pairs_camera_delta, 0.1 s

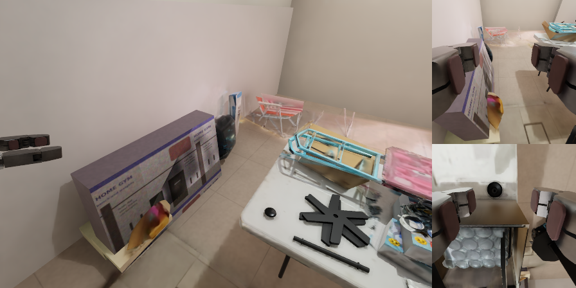R 921 471 297, -7 82 57, -65 40 -65, 101. L -525 6 655, 61 -15 78, 76 37 -52, 101. Base. Camera 1364, 2 -83 -55

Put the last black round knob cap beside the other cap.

R: position x=+3 y=+2 z=+5 | L: position x=+0 y=+0 z=+0 grip=-1 | base forward=+0 left=+0 turn_left=+0.0
